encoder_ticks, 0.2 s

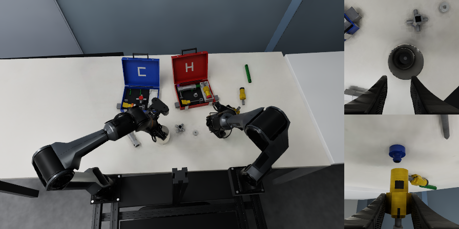R joints 37 99 -33 -69 56 -35, 285 -293 81, 50 -63 -60, 80 61 3, 33. L joints -50 78 -56 8 55 -11, 202 75 134, 19 -22 -96, -73 -68 1, 30. Camera -153 26 922, 47 -3 -88, -5 -100 0
2473,3178,1672,1257,2686,1655,33,1484,2934,1415,2136,2676,1923,30

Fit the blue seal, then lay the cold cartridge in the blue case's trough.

2480,3195,1679,1244,2702,1662,18,1484,2934,1415,2136,2676,1923,30
